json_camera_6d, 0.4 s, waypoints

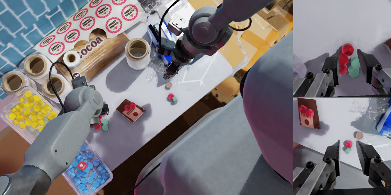R 67 -73 1176, -24 35 91, 53 -74 42, 26. L -163 60 1256, 0 17 99, 96 -27 4, 27. Camera 1280, 0 -17 -99
{"right": {"position": [0.067, -0.073, 1.176], "rotation": [-0.815, -0.579, 0.004, 0.526, -0.737, 0.425], "gripper": 0.026}, "left": {"position": [-0.163, 0.060, 1.256], "rotation": [-0.272, -0.949, 0.161, 0.962, -0.269, 0.042], "gripper": 0.027}}

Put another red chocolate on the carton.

{"right": {"position": [0.067, -0.073, 1.176], "rotation": [-0.816, -0.578, 0.003, 0.525, -0.738, 0.425], "gripper": 0.027}, "left": {"position": [-0.163, 0.063, 1.272], "rotation": [-0.271, -0.949, 0.161, 0.963, -0.267, 0.045], "gripper": 0.026}}
